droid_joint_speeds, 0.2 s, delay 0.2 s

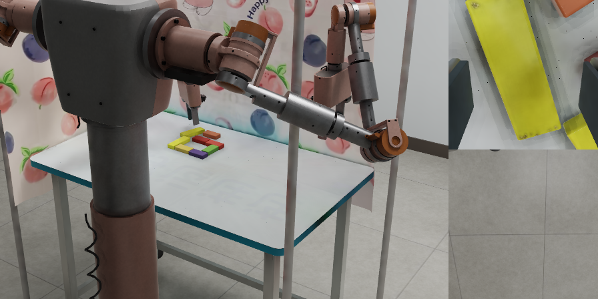R joints 142 -40 -95 -118 90 148 -39, 260 -488 325, -1 -1 -100, 100 -2 -1, 78. L joints -135 -88 139 -57 -33 82 -4, 630 232 64, 10 -7 -99, -56 -83 0, 44. Camera -1244 -1203 1015, 75 52 -41, 57 -82 0

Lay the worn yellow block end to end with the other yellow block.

[0.00, 0.00, 0.00, 0.00, 0.00, 0.00, 0.00, 0.00, -0.02, -0.15, -0.06, 0.33, 0.11, -0.05, -0.47, 0.43]
